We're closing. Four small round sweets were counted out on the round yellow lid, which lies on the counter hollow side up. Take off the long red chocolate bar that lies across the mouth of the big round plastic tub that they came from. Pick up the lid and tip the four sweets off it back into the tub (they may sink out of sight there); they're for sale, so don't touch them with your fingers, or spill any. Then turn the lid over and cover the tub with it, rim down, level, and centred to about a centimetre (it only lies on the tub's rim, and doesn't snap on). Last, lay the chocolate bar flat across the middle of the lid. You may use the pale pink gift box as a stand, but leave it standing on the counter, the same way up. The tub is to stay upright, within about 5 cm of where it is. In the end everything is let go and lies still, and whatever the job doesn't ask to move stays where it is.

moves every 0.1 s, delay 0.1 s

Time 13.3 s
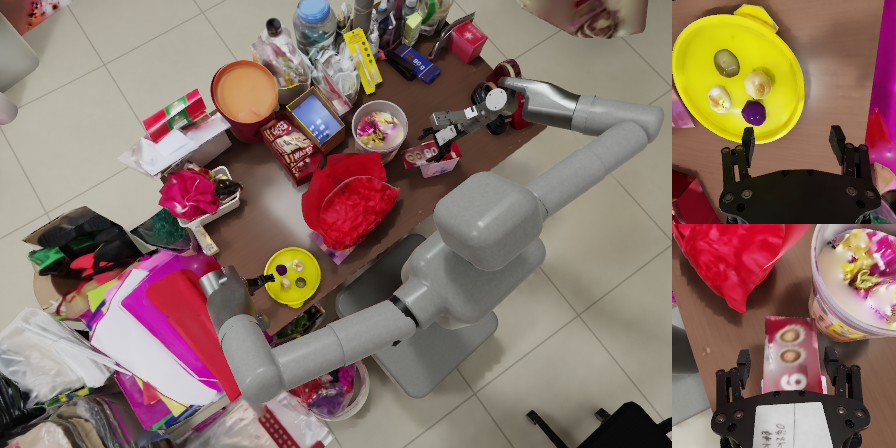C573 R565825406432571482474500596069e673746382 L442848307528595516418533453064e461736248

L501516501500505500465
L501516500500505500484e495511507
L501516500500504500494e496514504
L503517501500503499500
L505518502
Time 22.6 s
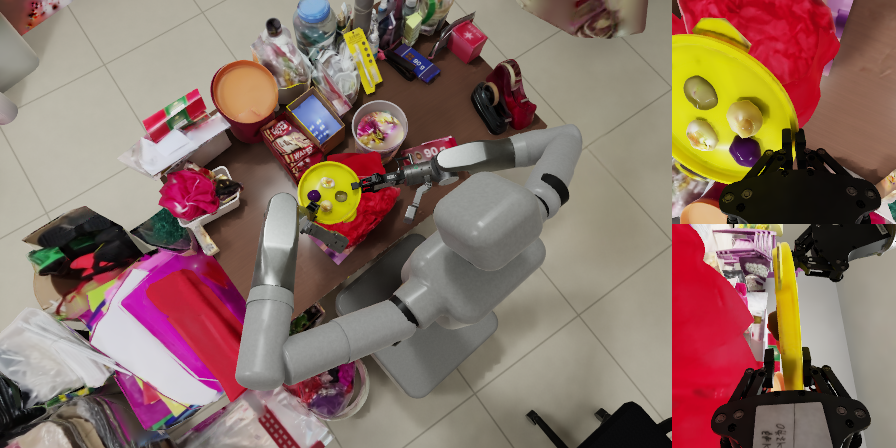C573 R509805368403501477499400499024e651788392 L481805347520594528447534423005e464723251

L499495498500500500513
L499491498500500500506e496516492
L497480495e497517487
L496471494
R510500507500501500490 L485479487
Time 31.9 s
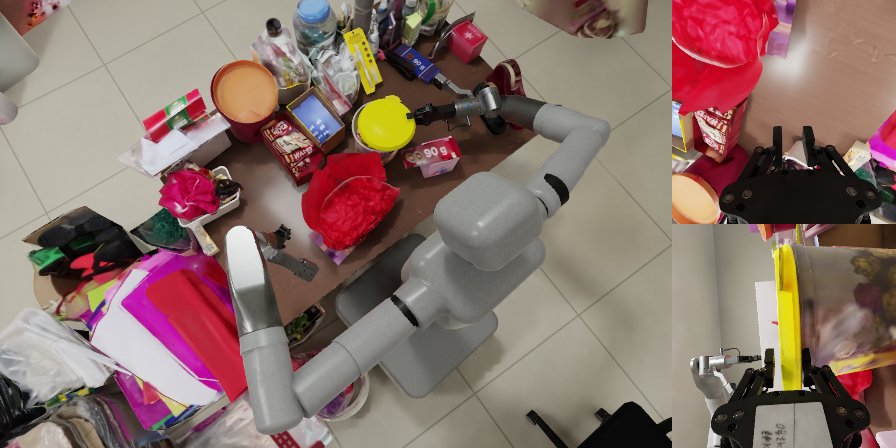C573 R553823431401502483503600496025e660776392 L463796328520594528447534423019e471729234

R503505500500500499514
R504507500500500498509
R510508500500500497506
R514509501501500497500
R515510501500500497500
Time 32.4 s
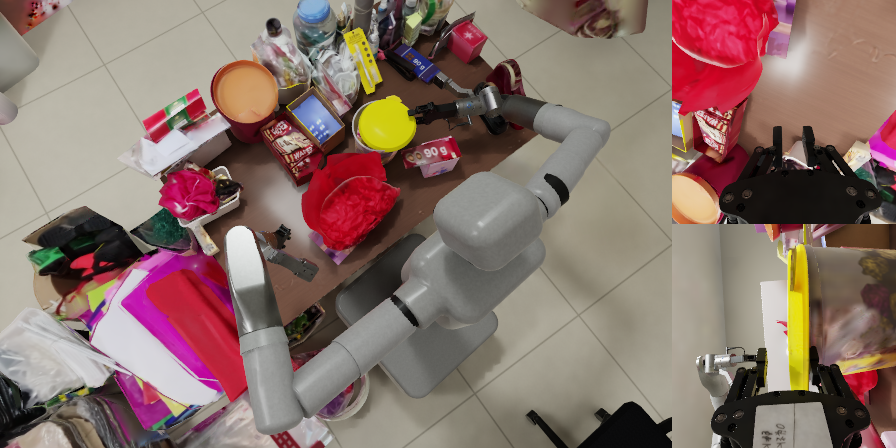C573 R556824431401502483503600496039e660776392 L463796328520594528447534423019e471729234

R510502502
R509496502
R509490502
R506492501
R502497500
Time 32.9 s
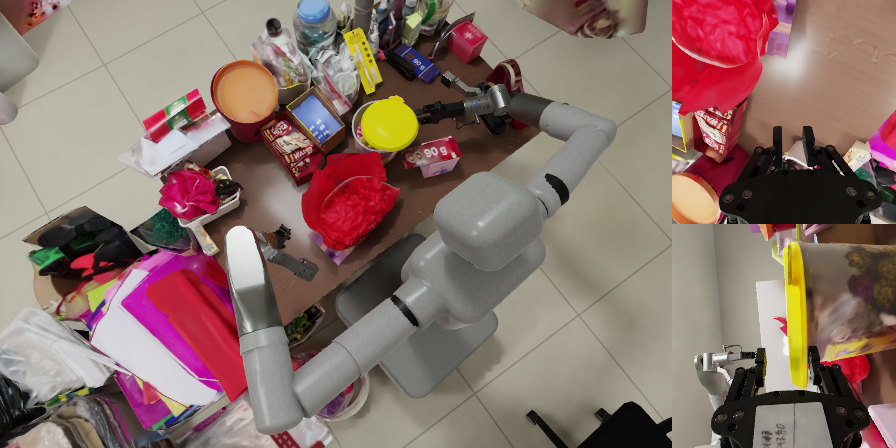C573 R560821432401503484503600496039e662774391 L463796328520594528447534423019e471729234

hold
hold
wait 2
R499502500501500500496
R496504500
R496503499
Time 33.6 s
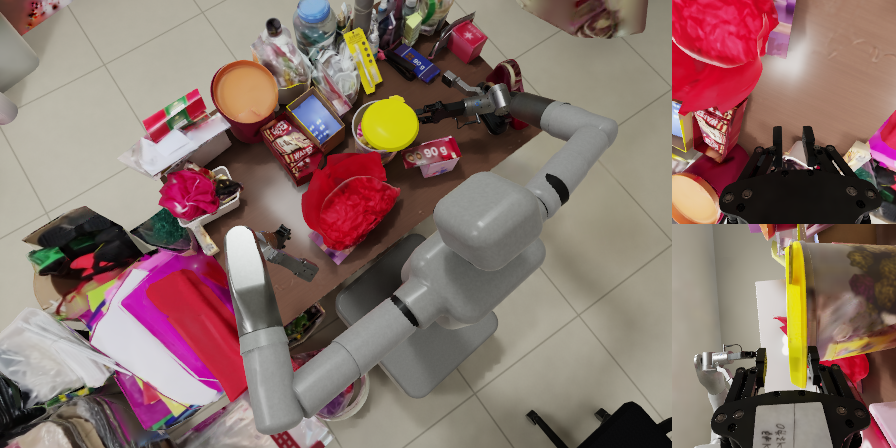C573 R560822432401503483503600496037e662773391 L463796328520594528447534423019e471729234

R495503499500500500493
R495504500501500500494
R495503500
R497501500
hold
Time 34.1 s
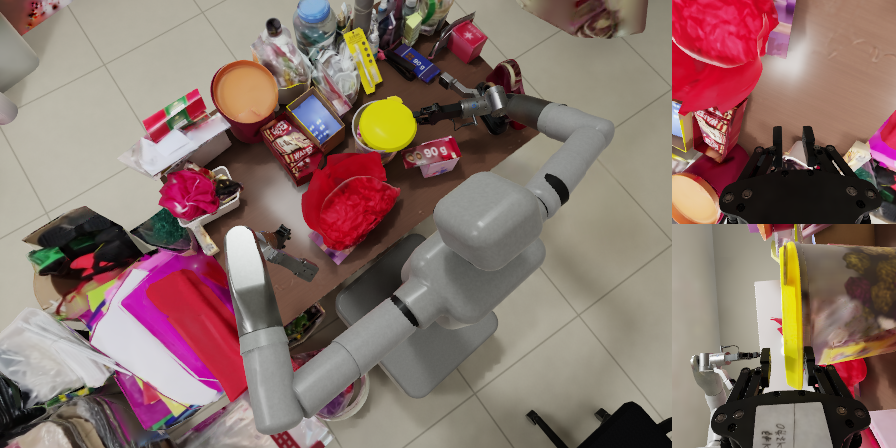C573 R558823432401503483503600497031e661775392 L463796328520594528447534423019e471729234

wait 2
R496500500
R493500499
R492499499499499500500
R493499499
R495499500
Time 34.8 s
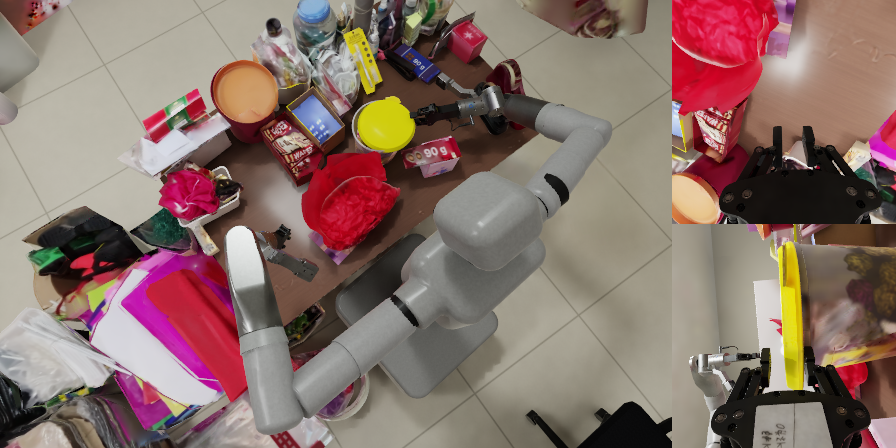C573 R555824431402503483504600496031e660776392 L463796328520594528447534423019e471729234

R495499499
R494499499
R494498499
R497498500
R498499500
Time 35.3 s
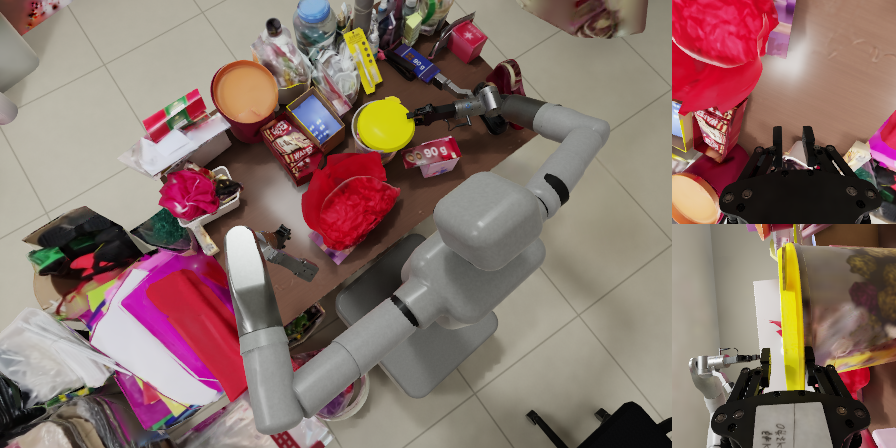C573 R553824431402503483504600496030e660777392 L463796328520594528447534423019e471729234

hold
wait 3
R501500500500500501510
R502502501500500502510
R503503501500500501507
R503503500
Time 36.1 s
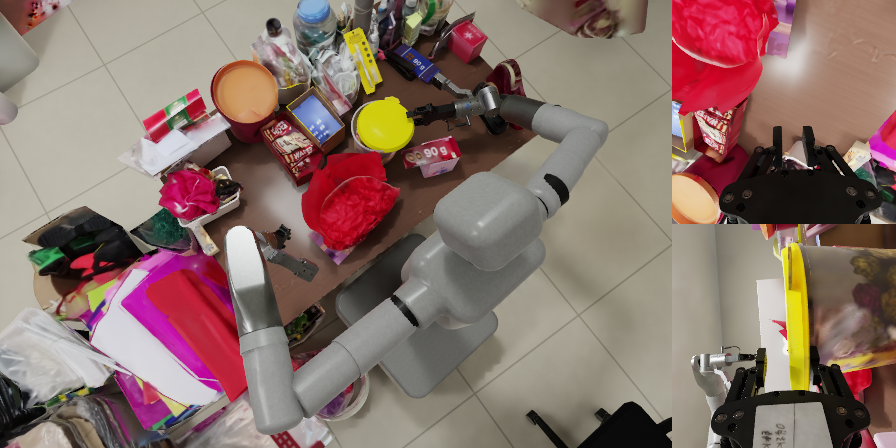C573 R553823431402501482502600496039e659777392 L463796328520594528447534423019e471729234

R506502500
R508502501
R509502501
R507502500
R504503500
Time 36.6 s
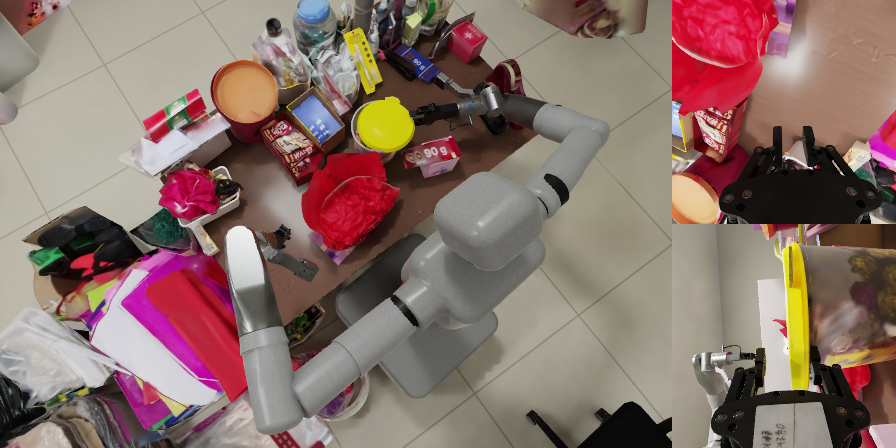C573 R555823432402501483501600497040e660777392 L463796328520594528447534423019e471729234

R502503500
R502502499
R501502499
R501502499
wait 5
R498500500
R495500499500501499500
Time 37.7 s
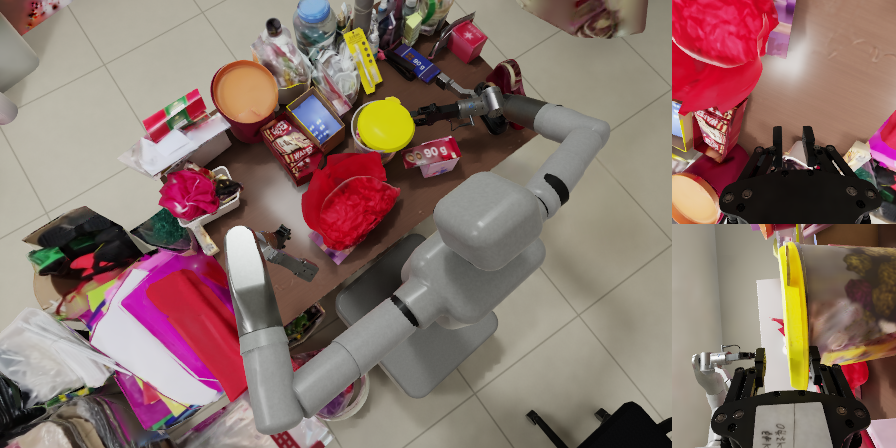C573 R556824432402501483502600496040e660777392 L463796328520594528447534423019e471729234

R496501499500501499487
R499501499500500500487
R500501501500500500464
R500501501500500500471
R499500500501500500477
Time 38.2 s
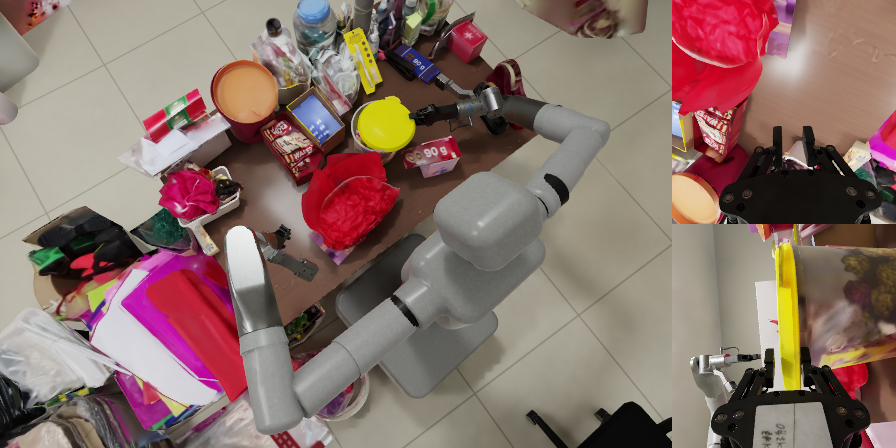C573 R555824431401502483503600496024e660777392 L463796328520594528447534423019e471729234

R499500500501500500477
R499500500500500500477
R499498500
R498496500
R496496500
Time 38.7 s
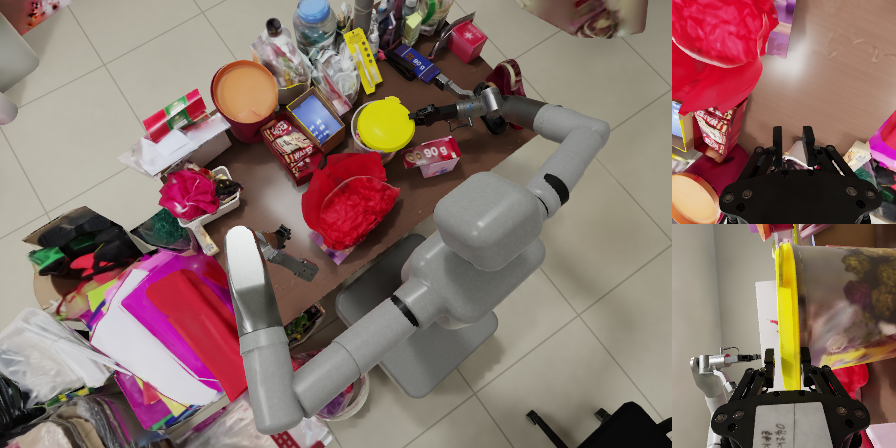C573 R555824431401502483503600496024e660777392 L463796328520594528447534423019e471729234

R495497500
R496499500
R497501500
R499501501501500500514
R500500501501500500509
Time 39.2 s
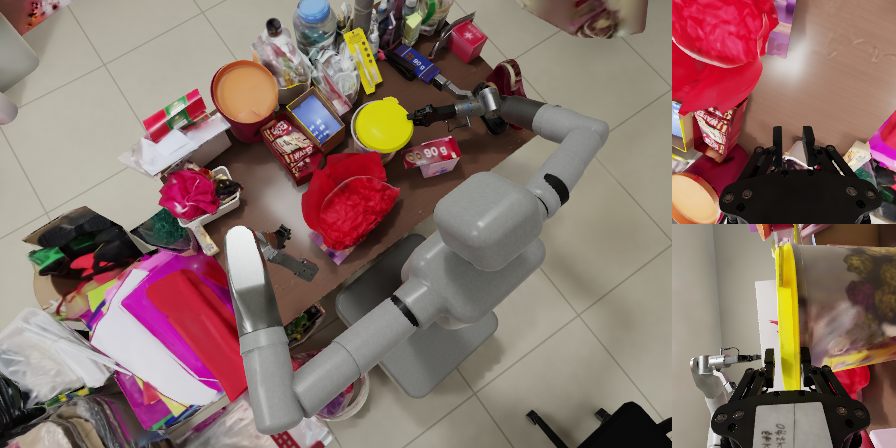C573 R553824431401502483503600496024e660777392 L463796328520594528447534423019e471729234

R500499501500500500507
R499498501
hold
hold
R499499501501501500509
R500499501500501500509
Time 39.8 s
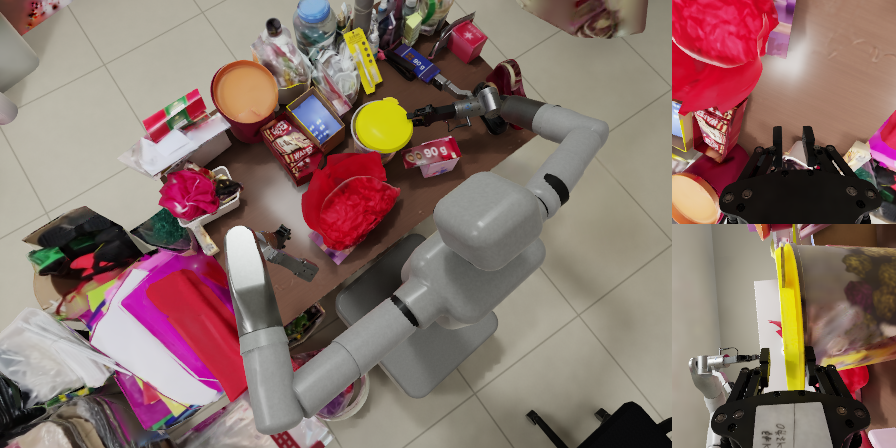C573 R553824431401503483503600496033e659777392 L463796328520594528447534423019e471729234

R501500500500500500506
hold
hold
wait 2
R502500500
R505500501
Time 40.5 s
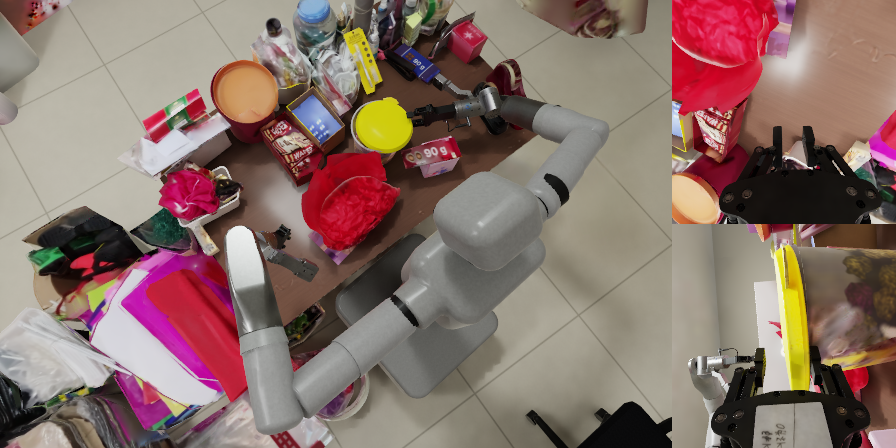C573 R554824431401503483503600496041e660777392 L463796328520594528447534423019e471729234

R507500501
R505501501
R503501500
hold
hold
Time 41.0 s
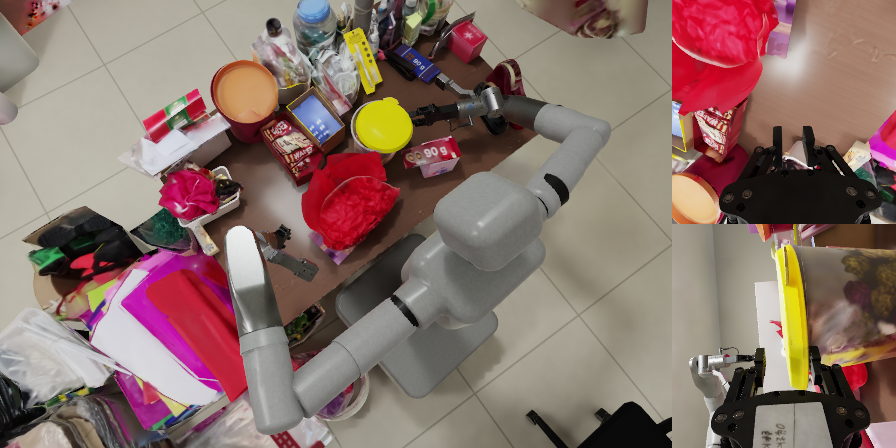C573 R555824432401502484503600496041e660777392 L463796328520594528447534423019e471729234

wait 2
R500501500499499500485
R499502500499499500485
R498502500500500501482
R498503500500500501490
R496503499500500500494
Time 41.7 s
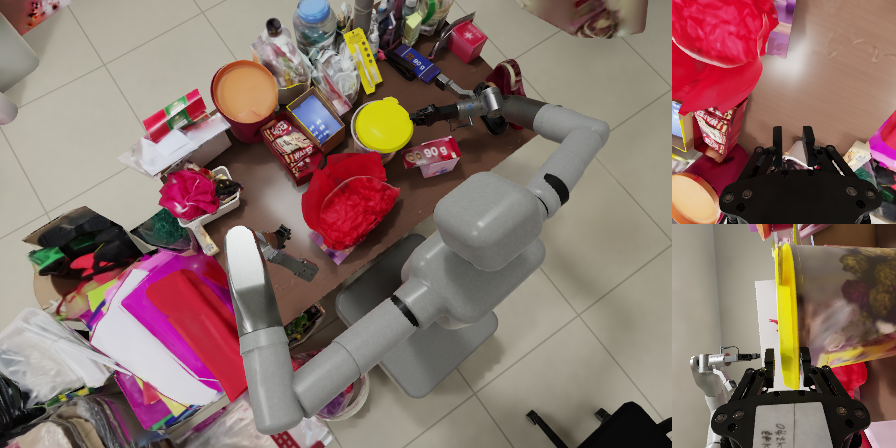C573 R555825431401502483503600496021e660777392 L463796328520594528447534423019e471729234

R494502499
R493500499
R493499499
R496498499
R497498499
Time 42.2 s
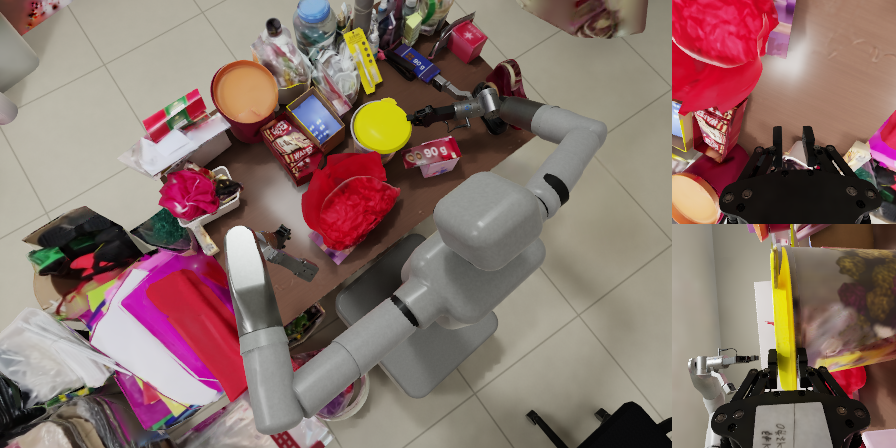C573 R553826431401502483503600496018e659778392 L463796328520594528447534423019e471729234

R498499500
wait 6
R499499500
R498497500
R497496500
R497496500
R499499500500499500513
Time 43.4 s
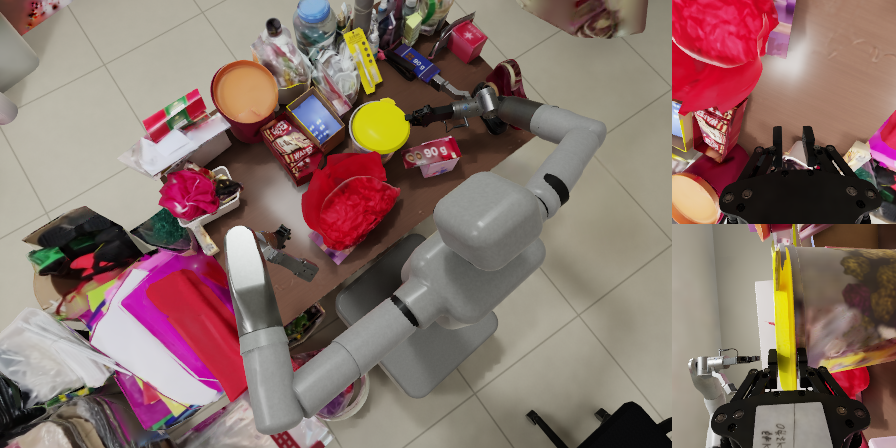C573 R552825431401502483503600496018e659778393 L463796328520594528447534423019e471729234

R501501501500500500513
R501501501501500500510
hold
hold
hold
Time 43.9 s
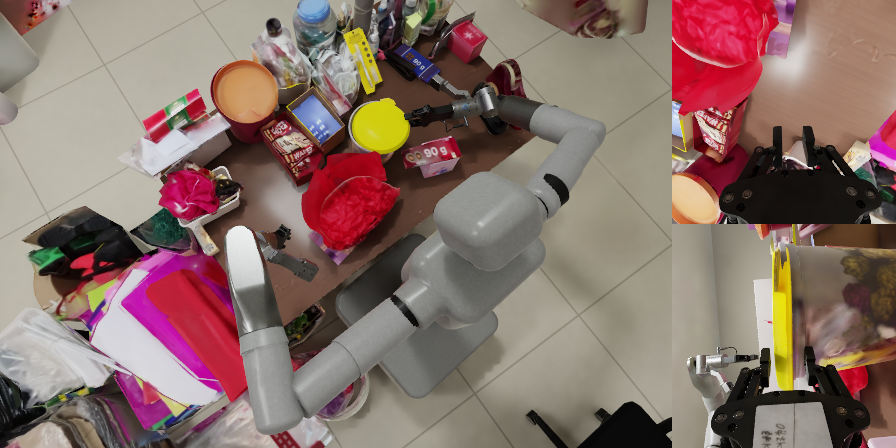C573 R552825431402503482503600496031e658778393 L463796328520594528447534423019e471729234

hold
hold
R507500500
R512500499
R512501499
R507492495
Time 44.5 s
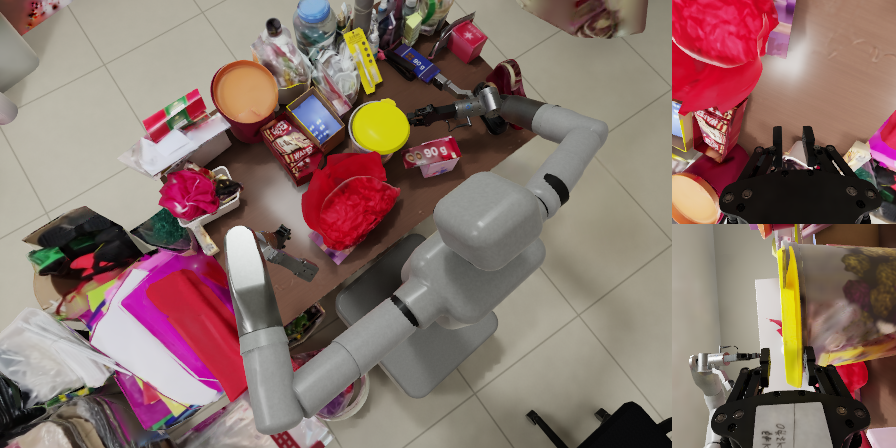C573 R555824431402502482503600497032e660777392 L463796328520594528447534423019e471729234

R504483492
R503489494
R502498498
hold
hold
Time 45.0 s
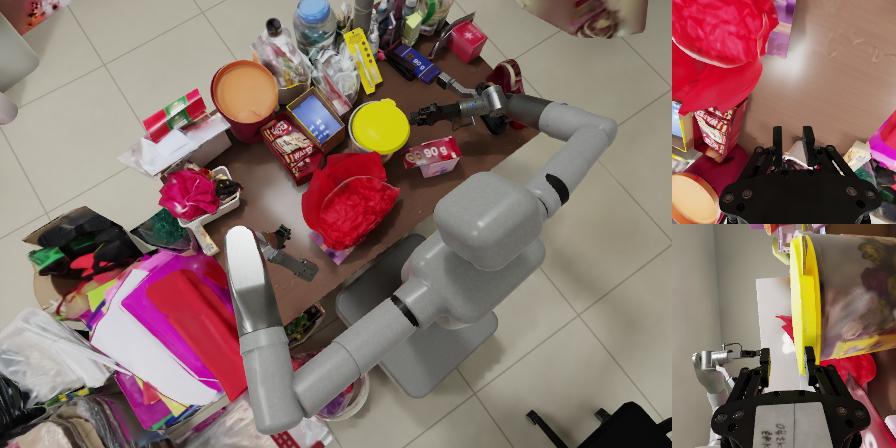C573 R556820429402502482503600497032e662773391 L463796328520594528447534423019e471729234

hold
R496502497499501500500
R493502496
R494502495
R495501498
R495500500
R494498501
